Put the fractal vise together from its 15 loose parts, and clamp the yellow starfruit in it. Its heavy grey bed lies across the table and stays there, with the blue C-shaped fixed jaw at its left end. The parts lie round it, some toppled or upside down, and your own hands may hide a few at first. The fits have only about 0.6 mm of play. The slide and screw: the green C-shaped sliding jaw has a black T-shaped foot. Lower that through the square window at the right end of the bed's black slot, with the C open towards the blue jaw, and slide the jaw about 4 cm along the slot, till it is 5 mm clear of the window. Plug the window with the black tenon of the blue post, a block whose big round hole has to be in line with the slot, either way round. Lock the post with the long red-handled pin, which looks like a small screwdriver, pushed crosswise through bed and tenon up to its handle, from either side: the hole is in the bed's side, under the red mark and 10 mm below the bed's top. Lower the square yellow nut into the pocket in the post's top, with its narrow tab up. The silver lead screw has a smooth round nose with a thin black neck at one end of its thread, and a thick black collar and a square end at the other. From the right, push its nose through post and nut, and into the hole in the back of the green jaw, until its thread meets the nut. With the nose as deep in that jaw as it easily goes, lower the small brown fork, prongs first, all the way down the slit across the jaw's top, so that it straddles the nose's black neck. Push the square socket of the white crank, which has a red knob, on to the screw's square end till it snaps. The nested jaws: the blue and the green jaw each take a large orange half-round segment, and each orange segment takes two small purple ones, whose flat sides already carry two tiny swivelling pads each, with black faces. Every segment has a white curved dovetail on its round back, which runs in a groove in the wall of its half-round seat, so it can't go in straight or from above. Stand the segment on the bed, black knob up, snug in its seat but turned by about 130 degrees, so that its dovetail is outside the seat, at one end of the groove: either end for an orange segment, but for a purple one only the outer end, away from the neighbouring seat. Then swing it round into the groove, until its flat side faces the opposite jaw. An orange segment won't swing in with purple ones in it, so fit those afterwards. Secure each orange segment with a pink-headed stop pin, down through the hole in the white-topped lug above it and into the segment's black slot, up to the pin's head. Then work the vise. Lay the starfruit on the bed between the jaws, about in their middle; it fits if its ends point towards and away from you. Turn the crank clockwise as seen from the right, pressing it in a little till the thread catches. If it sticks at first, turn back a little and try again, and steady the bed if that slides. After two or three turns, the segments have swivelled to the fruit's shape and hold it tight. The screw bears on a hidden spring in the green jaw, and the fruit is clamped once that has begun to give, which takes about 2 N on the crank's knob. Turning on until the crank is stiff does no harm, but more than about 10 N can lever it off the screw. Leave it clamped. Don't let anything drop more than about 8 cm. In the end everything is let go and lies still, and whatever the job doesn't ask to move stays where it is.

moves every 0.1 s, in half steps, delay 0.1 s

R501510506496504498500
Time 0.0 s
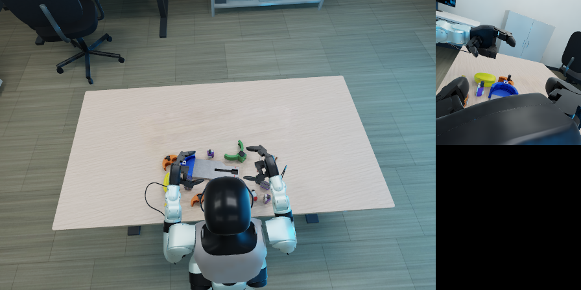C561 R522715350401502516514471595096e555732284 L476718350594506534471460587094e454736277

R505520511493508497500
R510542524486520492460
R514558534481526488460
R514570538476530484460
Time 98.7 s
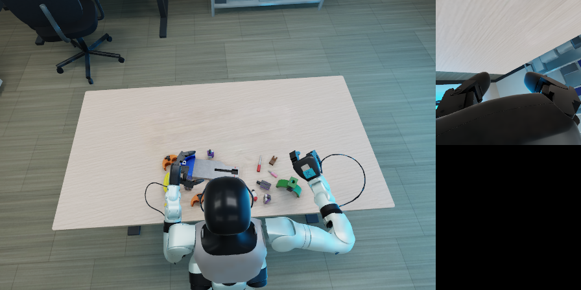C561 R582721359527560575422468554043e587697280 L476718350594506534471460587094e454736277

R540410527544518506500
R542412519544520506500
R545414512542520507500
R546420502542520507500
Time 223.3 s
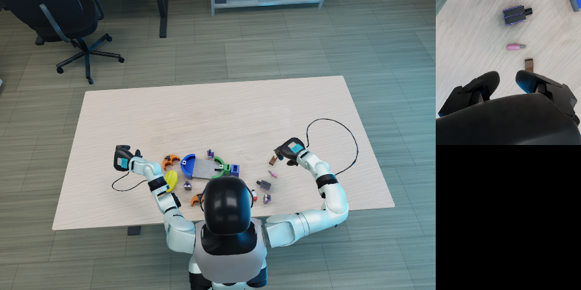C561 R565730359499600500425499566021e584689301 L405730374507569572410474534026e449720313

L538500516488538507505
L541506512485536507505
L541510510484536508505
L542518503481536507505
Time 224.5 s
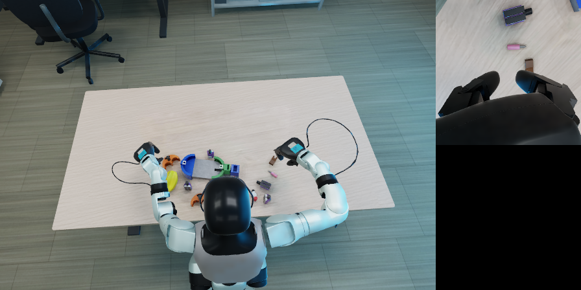C561 R565730359499600500425499566021e584689301 L430745374536591522455496589026e445722307

L524534466474524500505
L514522473481516500505
L508514479486512500505
L505510481488510500505
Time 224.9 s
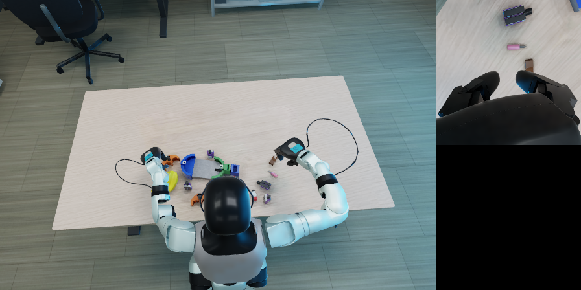C561 R565730359499600500425499566021e584689301 L435752368537593501469511594026e444723305

L501510483490508499505
L500506486492506498505
L498504489494504499505
L495500491496500498505
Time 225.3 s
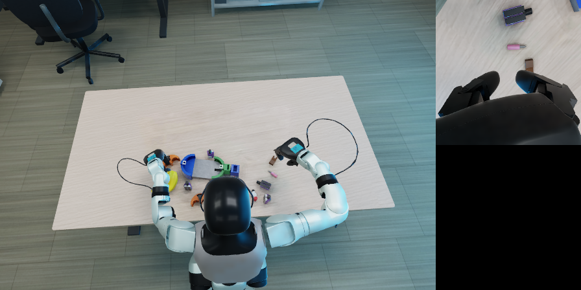C561 R565730359499600500425499566021e584689301 L437755365537593492475518595026e444723305

L495500491496500498505
L495500491496500498505
L495502489496500498505
L495500491497500499505
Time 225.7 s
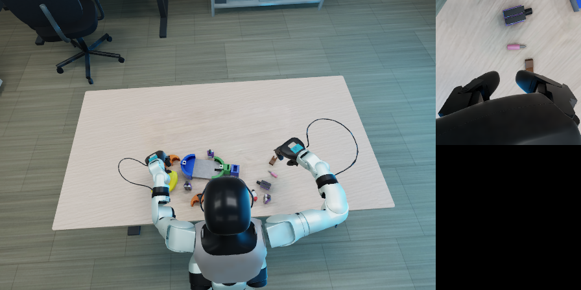C561 R565730359499600500425499566021e584689301 L438756363536592487478522595026e444724304

L492496495499498498505
L491492501502498499505
L489490502503496498505
L488490503503496498505
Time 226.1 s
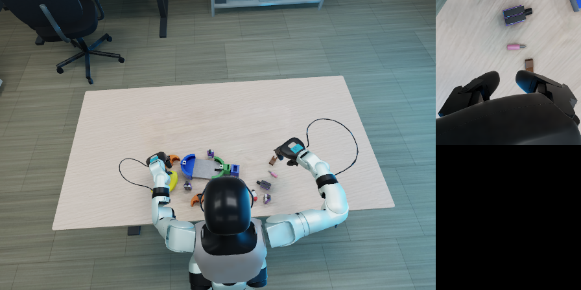C561 R565730359499600500425499566021e584689301 L439757362536592484480525595026e444724304

L488490503503494498505
L492492503503496498505
L497494502503498498505
L498496501502498499505
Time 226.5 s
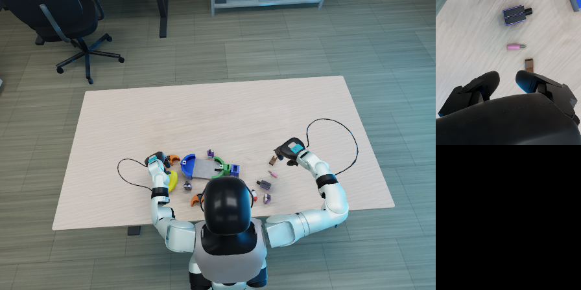C561 R565730359499600500425499566021e584689301 L438757362537592485478524595026e444724304

L500498500502500499505
L500500500500500500505
L500500500500500500505
L500500500500500500505
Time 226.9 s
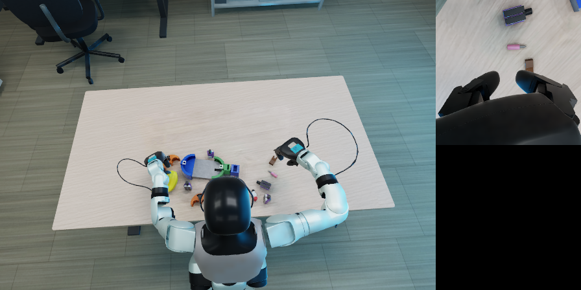C561 R565730359499600500425499566021e584689301 L438756363537592486478523595026e444724304

L500500500500500500505
L502506499500496500505
L503512498500492500505
L506518499500492500505
L506522499501492502505
L506522499501494502505
L505518497501496502505
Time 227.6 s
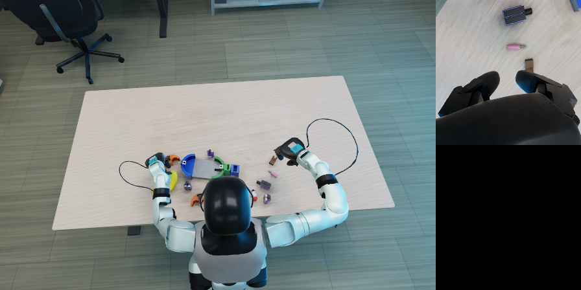C561 R565730359499600500425499566021e584689301 L438758362538592488474523594026e445725304

L505516497501498502505
L505516497499498503505
L507518496498500501505
L506520494496500500505
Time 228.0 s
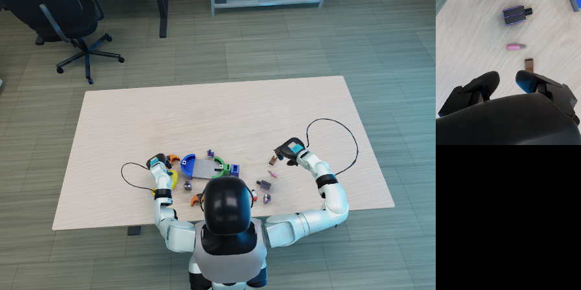C561 R565730359499600500425499566021e584689301 L439760363538592491472521594026e446726303

L505520492496500500505
L505516492496500500472
L505514492496500500472
L504514491496500500481
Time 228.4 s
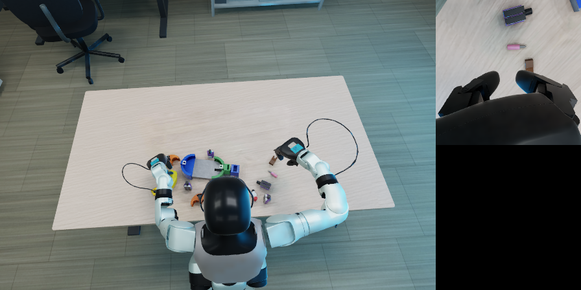C561 R565730359499600500425499566021e584689301 L439761363538592491472521594014e446726303

L503510493
L502508496
L502508496
L502506496
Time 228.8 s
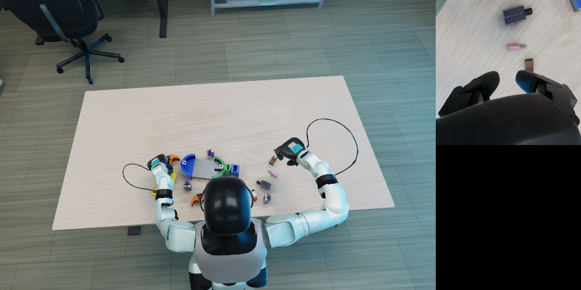C561 R565730359499600500425499566021e584689301 L440762363537592490472521594000e446726303

L501506494
L501504497
L501504497
hold
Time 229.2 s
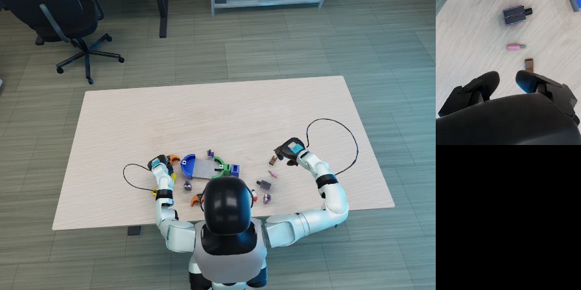C561 R565730359499600500425499566021e584689301 L440762362537592489472522593000e447726303

hold
hold
L500500500500500500533
L500500500500500500533
L500498500500500500527
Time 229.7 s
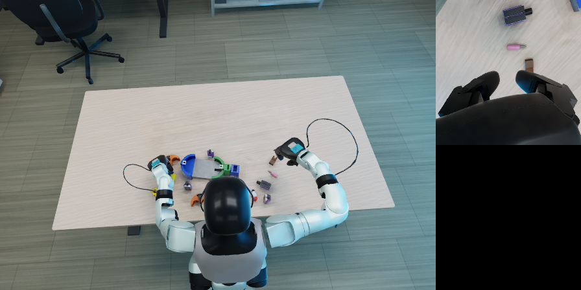C561 R565730359499600500425499566021e584689301 L440763362537592489472523593008e447726303

L500494504503500501519
L500494504503500501513
L500494504503500501509
L500496504503500501507
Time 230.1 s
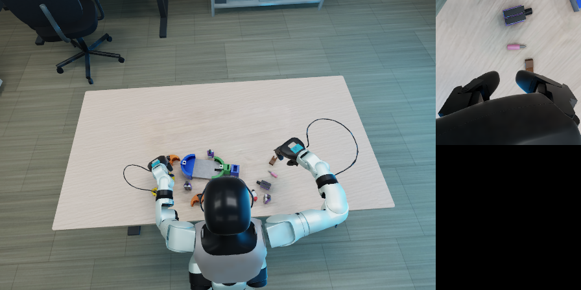C561 R565730359499600500425499566021e584689301 L440763361538592488471523593024e447727303

L499496503502500499506
L499498503502500499506
L499498503500500500506
L499494503500500500505
L497492502500500500505
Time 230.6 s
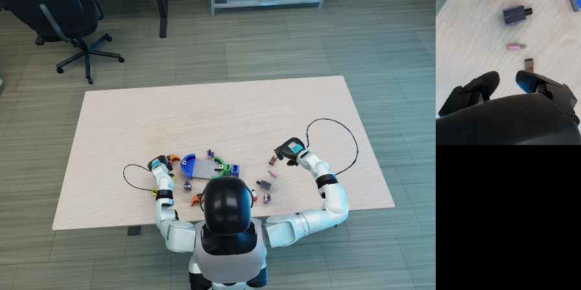C561 R565730359499600500425499566021e584689301 L440763362538592489472523593026e447726303

L493484500500500500505
L488476503500500500505
L486470504500500500505
L485468502500500500505
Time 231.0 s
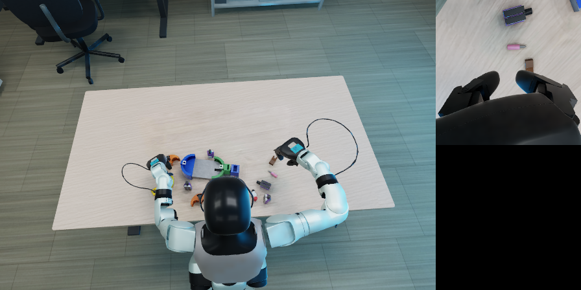C561 R565730359499600500425499566021e584689301 L439760362537592489472523593026e446726303

L489474502500500500505
L494480501502500499505
L496490500499500498505
L496494500500498500505
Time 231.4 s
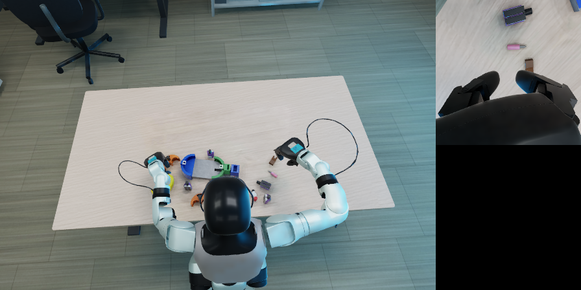C561 R565730359499600500425499566021e584689301 L437756363537592489472522593026e444724304

L497498499499498498505
L499500498499500498505
L499500498499500498505
L499500498499500498505
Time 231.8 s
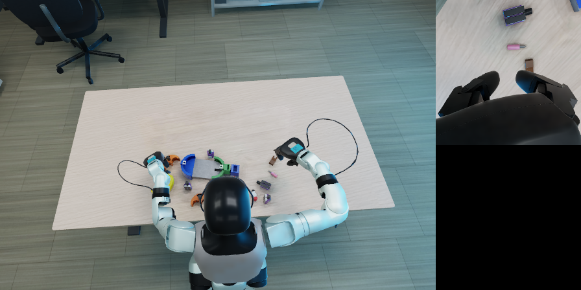C561 R565730359499600500425499566021e584689301 L437756363537592489472522593026e444724304

L496496493502494499505
L494492490503490498505
L489486479510478496500
L485484472514468496500
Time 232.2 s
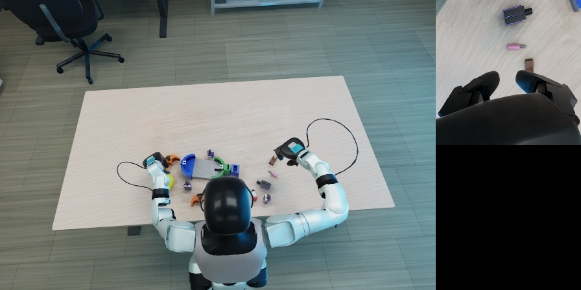C561 R565730359499600500425499566021e584689301 L437755361539592491469522593026e444725302

L482484467518462498500
L483484468518462498500
L479488466518460498500
L478490464518458498500
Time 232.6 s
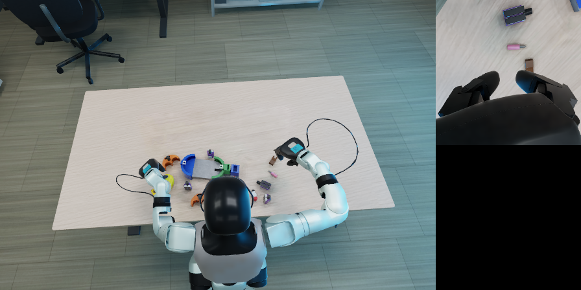C561 R565730359499600500425499566021e584689301 L434753356541591508450515585026e445729296

L477492463518456498500
L477492463518456498500
L476496461518458498500
L475500459518458498500
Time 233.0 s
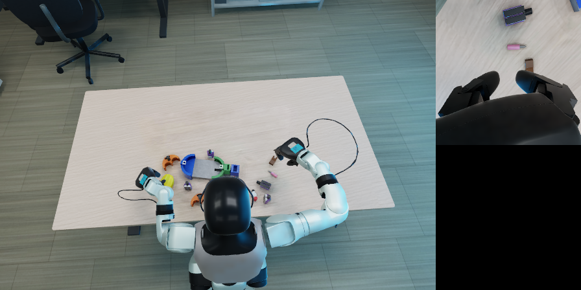C561 R565730359499600500425499566021e584689301 L431752349540588527431509572026e448732290

L475506459518458498500
L476510458518456498500
L476518458516458499500
L476524458514458500500
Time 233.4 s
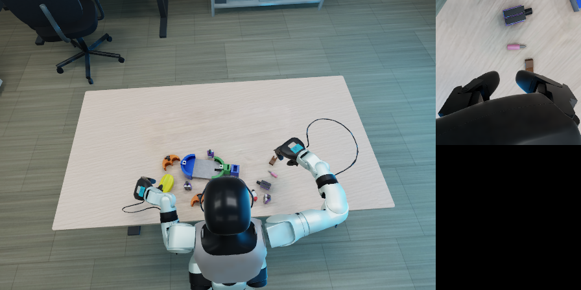C561 R565730359499600500425499566021e584689301 L428754343533583545415505553026e455736285

L481534465512466500500
L483534473509476499500
L490534480506484499500
L494532483504488500500
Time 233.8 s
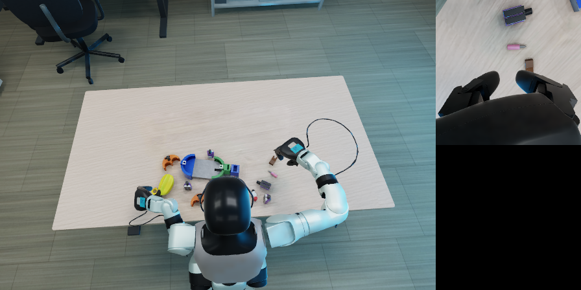C561 R565730359499600500425499566021e584689301 L424758338524578557406502535026e462738283

L499528487502492499500
L500524488500494500500
L501522490
L502524492498498501500
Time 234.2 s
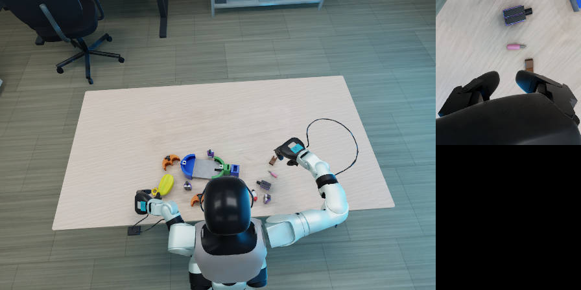C561 R565730359499600500425499566021e584689301 L423762336520577561404502529026e465738282

L503522493498498501500
L505524492
L506516494
L505510497
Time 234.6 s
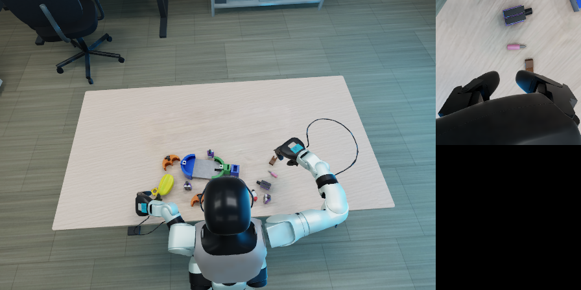C561 R565730359499600500425499566021e584689301 L423765336519577561404502527026e466738282

L507508496
L507508496
L507506496
L507506496
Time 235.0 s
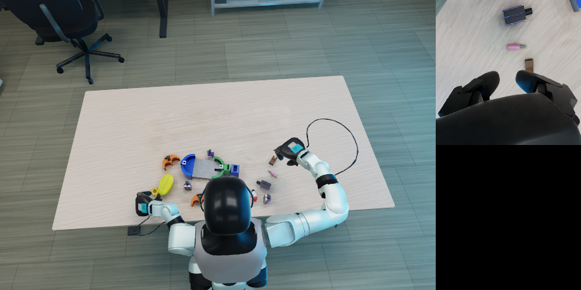C561 R565730359499600500425499566021e584689301 L423765335518577561404502527026e466738282

L505504497
L504502500
hold
hold
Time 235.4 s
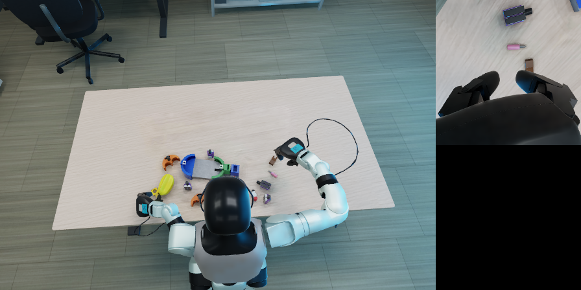C561 R565730359499600500425499566021e584689301 L423766335519577561404502527026e467738281

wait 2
L500502504
L501504506502498499500
L507510515
L512514519
L509512515
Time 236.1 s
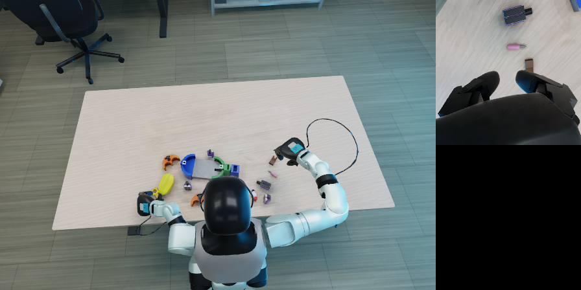C561 R565730359499600500425499566021e584689301 L424767336519577561404502527026e467738282

L507514515
Re500500500 L504508510e497500507
L505510511
L505510511502498499500
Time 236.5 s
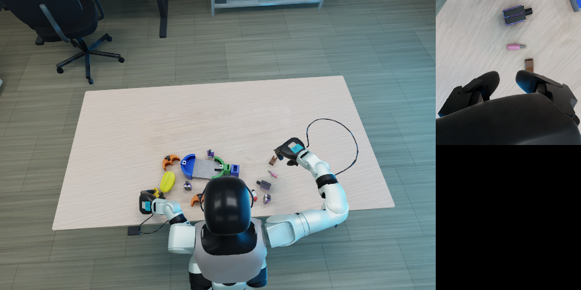C561 R565730359499600500425499566021e584689301 L425768338518577561404502527026e468738284

L504510510
L505512509
L508516509
L507516507
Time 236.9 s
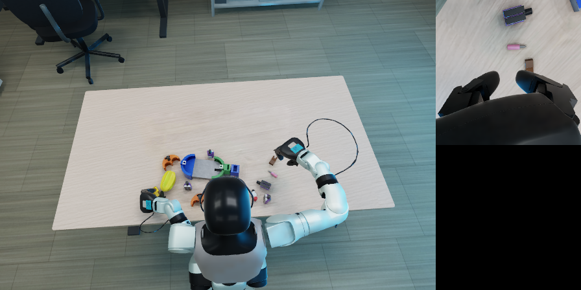C561 R565730359499600500425499566021e584689301 L425769340516577562403499526026e468738285

L508516502496500493500
L509516499496500493500
L510516496496500493472
L510516496496500493472
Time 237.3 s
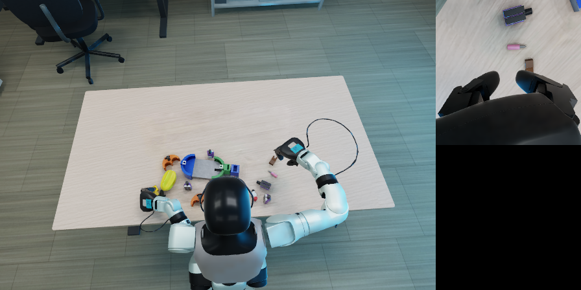C561 R565730359499600500425499566021e584689301 L424769341515576563403497526023e468738286

L510516496496500490482
L507512496497500492500
L505508497
L505508497
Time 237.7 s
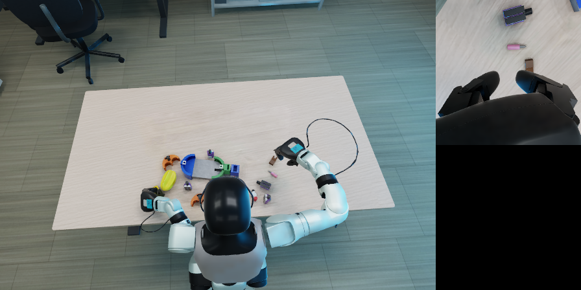C561 R565730359499600500425499566021e584689301 L425770341516576562403499526000e468738286

L505506497
L503506498
L503506498
L503506498
L503506498
L503506498
L503506498
L503506498
L503506498
L503506498499500498533
L503506498499500498533
L502506496498500497527
L503508493495498496519
L504510491495498496514
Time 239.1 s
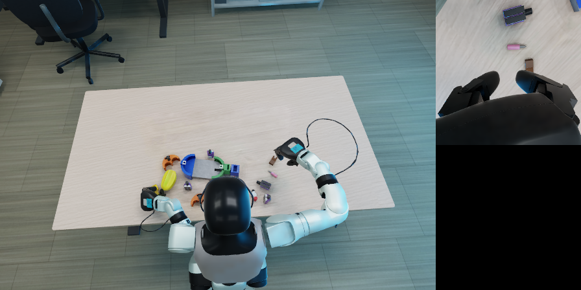C561 R565730359499600500425499566021e584689301 L425769342517575563404499527018e468738286

L502512492495498496511
L504512491495498496509
L503512489495498496508
L503512489496498498508
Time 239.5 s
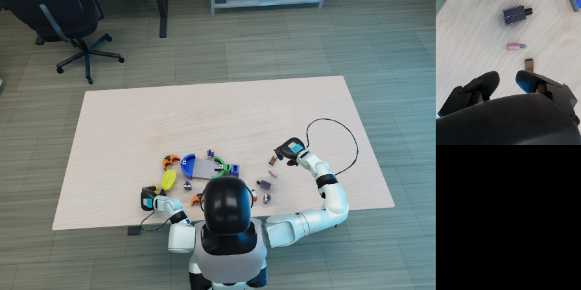C561 R565730359499600500425499566021e584689301 L425769342517575564404499527023e468738286

L503512489495498496508
L502510487495498496507
L503506486495498496507
L499498479495498496507
L498492473494498499507
L494484471496498500506
L490478473497498502506
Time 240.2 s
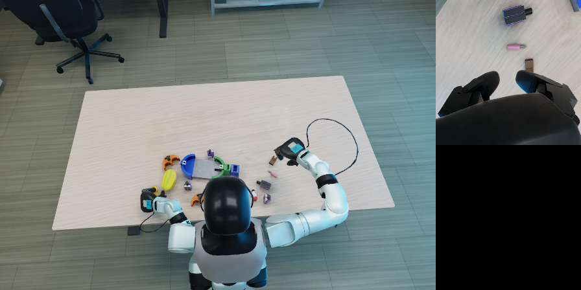C561 R565730359499600500425499566021e584689301 L426769340519576562404502527025e468738285

L491478482499500503506
L490476492503500505505
L490480499503500505505
L491486501501500506505
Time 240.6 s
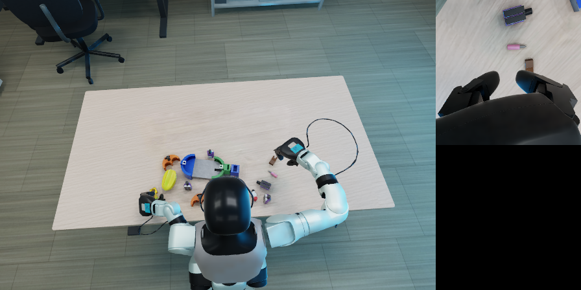C561 R565730359499600500425499566021e584689301 L426767336520577561403505526026e468738282

L492490503501500506505
L492488503501502506505
L492488503501500506505
L492488503501500506505
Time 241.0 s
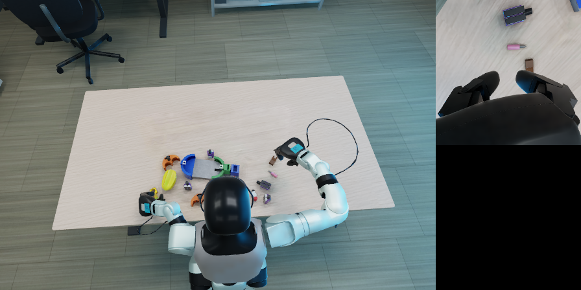C561 R565730359499600500425499566021e584689301 L425767336520577561403504526026e468738282

L494492501500500504505
L497496502502500503505
L498496501501500502505
L499498503501500502505
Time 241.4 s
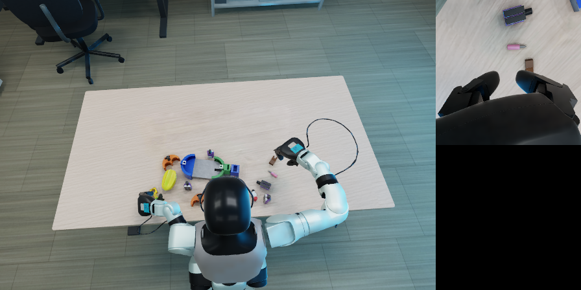C561 R565730359499600500425499566021e584689301 L425766336518577561403502526026e467738282

L501500502500500500505
L500500500500500500505
L502502499499500498505
L502502499499500498505
L502502499499504503505
L500500500498508508505
